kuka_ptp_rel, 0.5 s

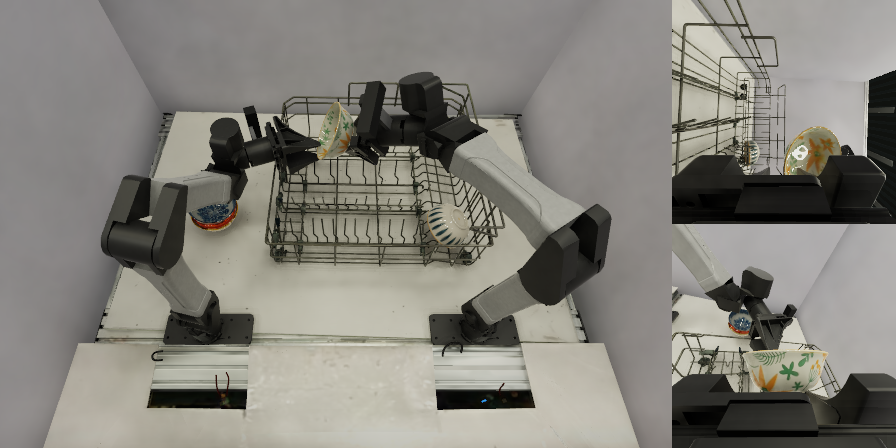R joints 32 86 80 -24 -30 -41, 340 -24 269, 38 82 -43, 90 -21 39, 52. L joints -13 95 47 47 56 -92, 336 59 237, 35 -94 0, 3 1 100, 40. Camera -193 15 858, 49 0 -87, 0 -100 0

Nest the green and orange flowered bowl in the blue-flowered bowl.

R: GRIP(11.8)
L: PTP_REL {A1 -0.94, A2 0.90, A3 0.83, A4 0.04, A5 -0.96, A6 0.02}
